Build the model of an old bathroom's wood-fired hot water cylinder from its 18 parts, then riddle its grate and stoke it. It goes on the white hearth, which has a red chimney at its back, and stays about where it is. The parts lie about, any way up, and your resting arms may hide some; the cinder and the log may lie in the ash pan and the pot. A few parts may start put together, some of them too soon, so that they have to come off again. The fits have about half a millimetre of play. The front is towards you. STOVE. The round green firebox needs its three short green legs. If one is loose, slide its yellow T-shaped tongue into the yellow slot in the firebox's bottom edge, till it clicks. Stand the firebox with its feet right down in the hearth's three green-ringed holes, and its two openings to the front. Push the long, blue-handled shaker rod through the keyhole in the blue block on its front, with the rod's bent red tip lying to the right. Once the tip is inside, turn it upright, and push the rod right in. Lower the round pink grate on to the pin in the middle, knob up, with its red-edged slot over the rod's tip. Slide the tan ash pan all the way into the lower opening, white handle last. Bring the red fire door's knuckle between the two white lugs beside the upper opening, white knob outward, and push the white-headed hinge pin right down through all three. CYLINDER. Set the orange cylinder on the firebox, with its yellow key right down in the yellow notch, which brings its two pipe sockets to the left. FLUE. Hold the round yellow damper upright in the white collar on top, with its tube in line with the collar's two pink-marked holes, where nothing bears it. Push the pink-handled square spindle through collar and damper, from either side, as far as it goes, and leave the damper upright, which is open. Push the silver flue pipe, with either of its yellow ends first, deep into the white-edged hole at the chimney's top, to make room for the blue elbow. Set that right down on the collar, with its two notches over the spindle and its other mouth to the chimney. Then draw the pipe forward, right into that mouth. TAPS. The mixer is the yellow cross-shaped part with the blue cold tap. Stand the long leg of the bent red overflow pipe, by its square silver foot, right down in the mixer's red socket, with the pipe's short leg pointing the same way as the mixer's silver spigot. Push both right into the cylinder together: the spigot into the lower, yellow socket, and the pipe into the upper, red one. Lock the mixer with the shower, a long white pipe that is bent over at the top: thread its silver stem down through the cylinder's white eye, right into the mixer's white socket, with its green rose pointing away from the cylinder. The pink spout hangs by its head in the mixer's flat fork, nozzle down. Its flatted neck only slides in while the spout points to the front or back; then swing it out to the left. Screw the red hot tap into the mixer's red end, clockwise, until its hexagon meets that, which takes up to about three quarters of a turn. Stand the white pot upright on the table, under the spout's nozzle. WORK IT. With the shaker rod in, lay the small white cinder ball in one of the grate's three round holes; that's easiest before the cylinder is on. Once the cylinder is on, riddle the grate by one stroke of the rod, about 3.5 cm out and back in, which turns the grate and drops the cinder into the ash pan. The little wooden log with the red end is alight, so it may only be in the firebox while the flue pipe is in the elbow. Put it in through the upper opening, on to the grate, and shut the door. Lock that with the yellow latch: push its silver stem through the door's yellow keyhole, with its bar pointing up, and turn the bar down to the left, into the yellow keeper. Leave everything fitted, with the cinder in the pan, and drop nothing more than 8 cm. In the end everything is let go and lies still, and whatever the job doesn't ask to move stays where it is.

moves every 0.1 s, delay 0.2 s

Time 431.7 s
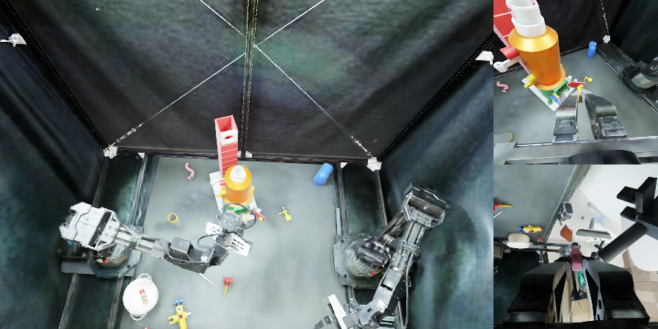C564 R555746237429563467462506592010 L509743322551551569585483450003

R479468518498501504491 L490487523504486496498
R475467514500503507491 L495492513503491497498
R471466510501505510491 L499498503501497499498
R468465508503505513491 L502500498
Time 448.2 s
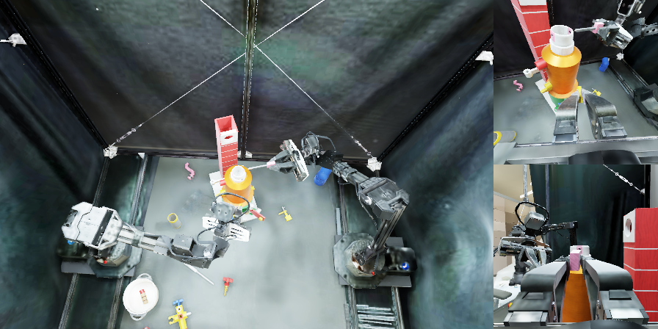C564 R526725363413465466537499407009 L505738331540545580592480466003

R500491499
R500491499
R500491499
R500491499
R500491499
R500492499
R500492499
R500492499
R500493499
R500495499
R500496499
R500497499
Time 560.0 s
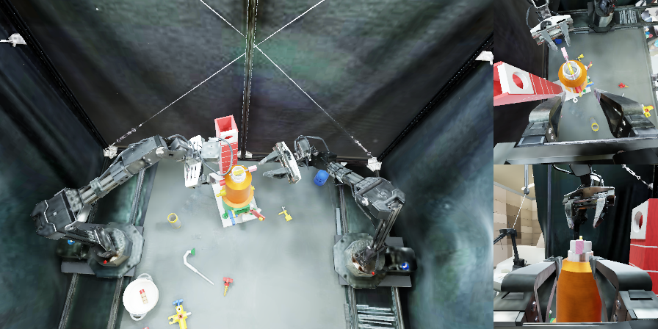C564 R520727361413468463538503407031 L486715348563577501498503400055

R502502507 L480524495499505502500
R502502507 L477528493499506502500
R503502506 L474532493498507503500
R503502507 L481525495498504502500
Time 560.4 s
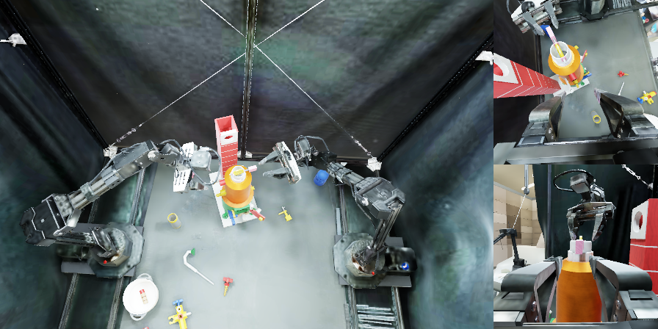C564 R520727361413468463538503407031 L478724346561579496488504401055

R502501507 L481526495498504502500
R503501506 L479531493498506502500
R502502507 L475535493498506503500
R502502507 L482527495498504502500
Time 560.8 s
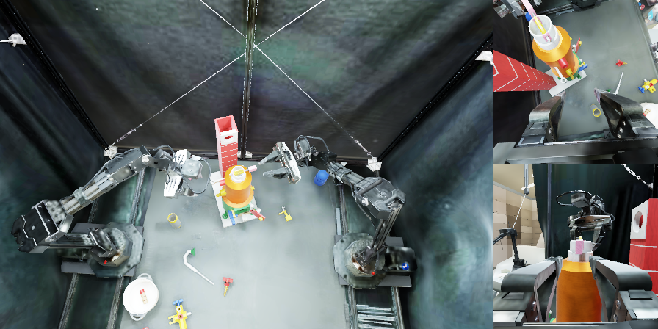C564 R520727361413468463538503407031 L470733344558581492480504402055

R503501507 L482527495498504502500
R503501507 L479532493498505502500
R503502506 L475535493498506503500
R503502506 L482527495497504502500
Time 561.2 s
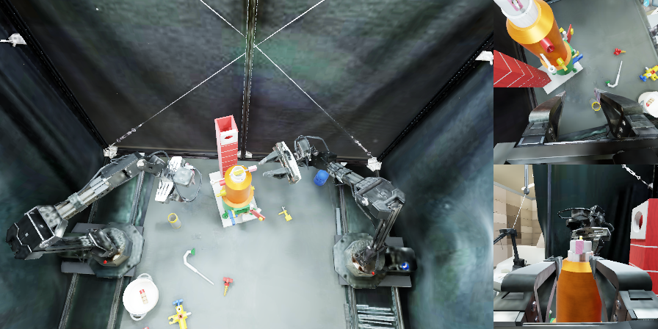C564 R520727361413468463538503407031 L463742342555582488473505404055

R502501507 L482528494497504502500
R502502507 L479532493497505502500
R503502506 L476537492498505503500
R503502506 L483528494497503502500
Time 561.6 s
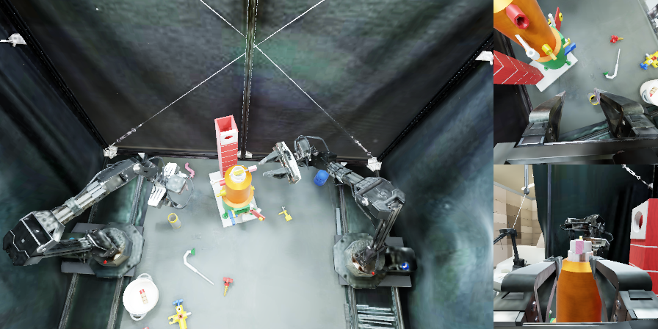C564 R520727361413468463538503407031 L456751340552584484466504406055

R503502507 L483528494497504502500
R502502507 L480533492497505503500
R502502507 L477536492497505503500
R503502507 L482528493497504502500
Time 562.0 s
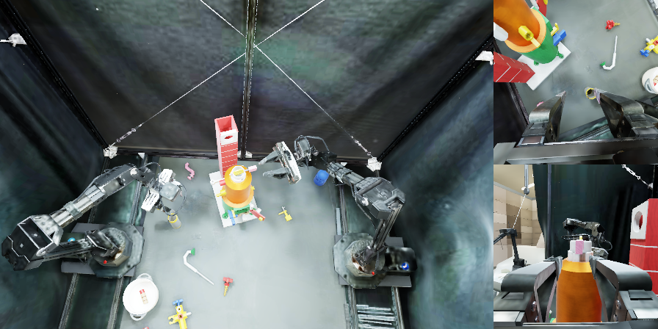C564 R520727361413468463538503407031 L449761338549585481459504409055

R503502507 L484525494497503502500
R502502507 L486524494497503502500
R502502507 L487522494497503502500
R502502507 L488520494497502502500
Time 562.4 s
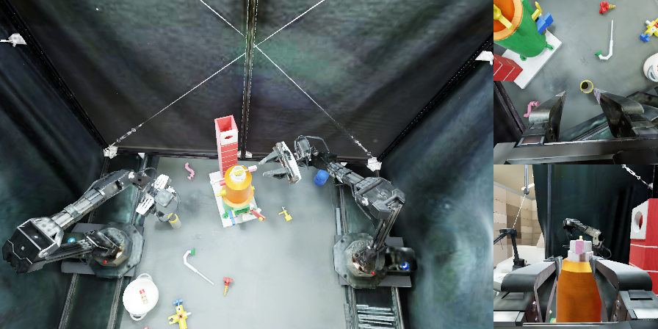C564 R520727361413468463538503407031 L442770337546586479453503412055

R503501507 L490518494496502503500
R503502507 L492516495496502502500
R502502506 L492515495496501502500
R501502505 L493513496497501502500
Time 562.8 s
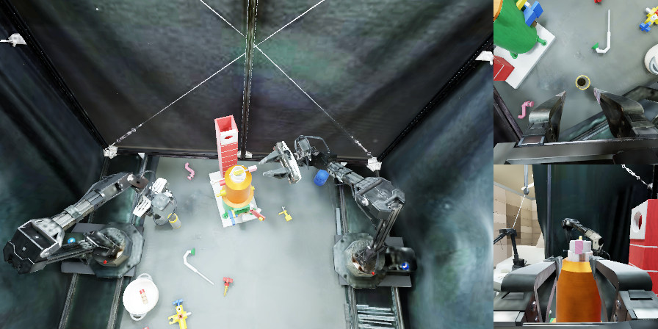C564 R520727361412468463538503407031 L439774336544587478450503413055

R501502505 L493513496497501502500
R501502505 L494512496496501502500
R501502505 L497508496496500501500
R502502505 L499505497497499501500
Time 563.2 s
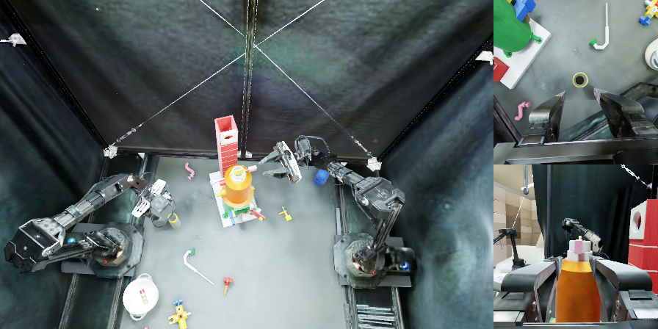C564 R520727361412468464537503407031 L437778336542588477447503415055

R502502504 L500504496497499501500
R501502505 L499504496497499500500
R502501506 L499505496496499500500
R502502504 L499505495496500501500
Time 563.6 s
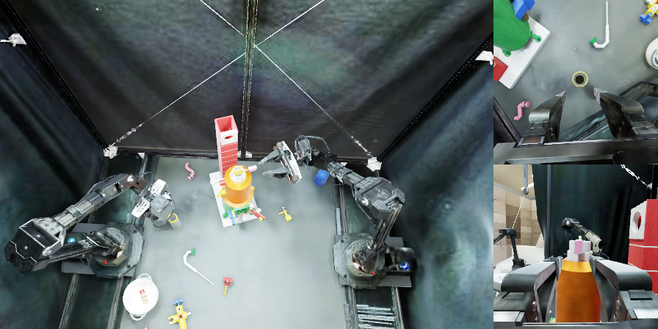C564 R520727361412468464537503407031 L437778336542588477448503415055

R501502505 L499505496496500501500
R501502505 L499505496497499501500
R501502505 L499504497497499501500
R501502505 L499504496497500501500
R502502505 L499505496496500501500
R501501504 L499504496497500501500
R501501504 L499504496496499501500
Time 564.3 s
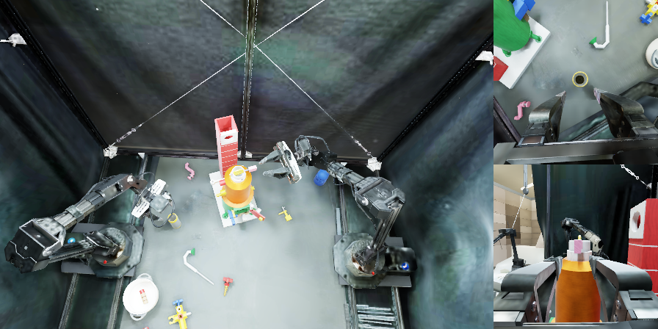C564 R520727361412468464537503407031 L437778336542588477448503415055

R501500503 L499504496497499501500
R501501503 L500504496497500500500
R501501503 L499505496496500501500
R501500503 L499504496496500501500
R501501503 L499505496496499501500
R501501504 L499504497497499501500
R501501503 L499504496497499501500
R501500503 L499504496497500501500
R501501503 L499505496497500501500
R501501503 L504512494497500501500
R501500503 L509519492497500501500
R501501503 L509518490496500501500
R501501503 L507517489496500501500
R501501503 L506517489495500501500
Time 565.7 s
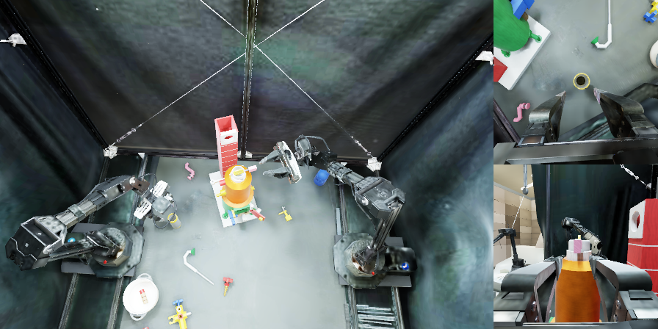C564 R520727362412468464537503407031 L439781336542588478447504415055

R501500503 L505518490495500501500
R501501503 L505516490495500501500
R501501503 L502512492496500501500
R501500503 L501511491496500501500
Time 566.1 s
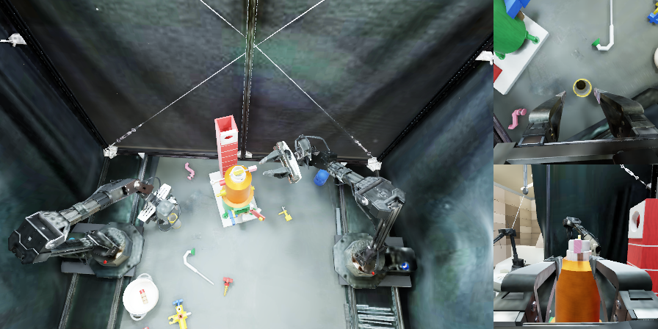C564 R520727362412468464537503407031 L441785334543587477448503415055

R501501503 L502511492497500501500
R501501503 L503512492497501502500
R501501503 L501512491496501502500
R501501503 L500508493496500501500
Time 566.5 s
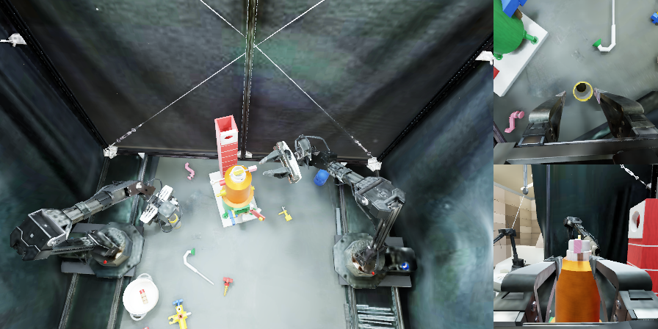C564 R520727362412468464537503407031 L442787333543587477448503415055

R501500503 L499505495497500501500
R500501503 L498505495497500501500
L498505495497500501500
L498504495497500501500
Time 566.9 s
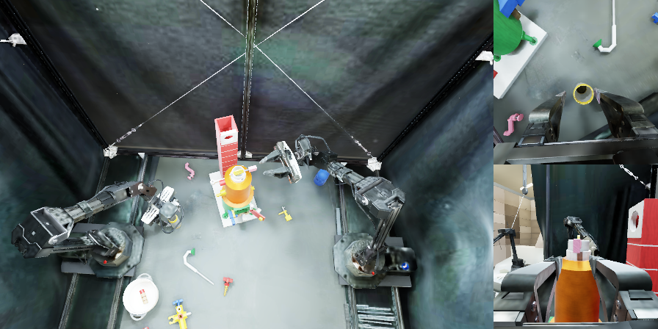C564 R520727362412468464537503407031 L443788333543587476448502415055

L498505495497500501500
L498505495497500501500
L498505495497500501500
R501498501 L498505495497500501500
L498505495497500501500
L498504496497499501500
L499504496
L498504496
L499503497
L498504496
L498504496
L498504496
L499504496
L499504497
L498504497
L498504497
L498505495497500502500
L497505494497500502500
L496506493496500502500
L496508491495500503500
L497506493496500502460
